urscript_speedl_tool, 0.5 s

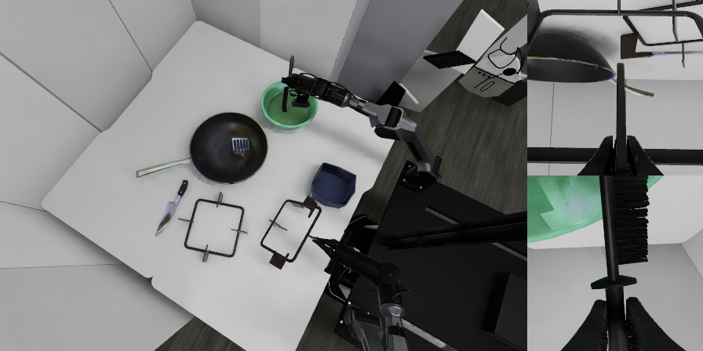R 108 895 695, -38 63 67, -91 -39 -15, 11. L 173 867 52, -77 44 47, -52 1 -85, 4. Camera 1095, 0 95 30, 100 0 0

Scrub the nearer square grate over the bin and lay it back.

speedl(in_tool([0.000, 0.000, 0.000, 0.00, 0.00, 0.00]), a=5) # right
rq_move(255) # right
speedl(in_tool([0.132, 0.000, 0.009, 0.00, 0.29, 0.00]), a=5) # left
rq_move(255) # left
